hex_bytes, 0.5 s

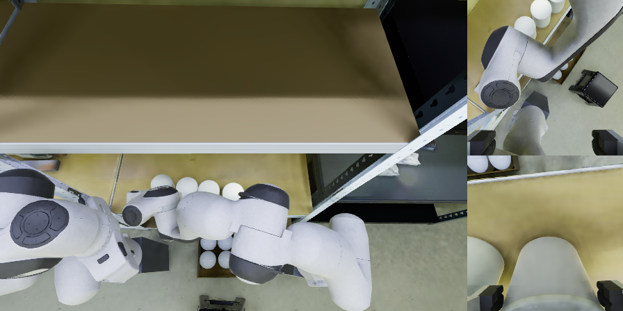R -296 1017 281, 3 86 51, -100 0 5, 77. L -271 650 61, 2 100 2, 58 0 -82, 78. Camera 1092, 1 91 41, 100 -1 0

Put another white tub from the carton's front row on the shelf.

81A7F97EE8008008000BA800800800800800800000
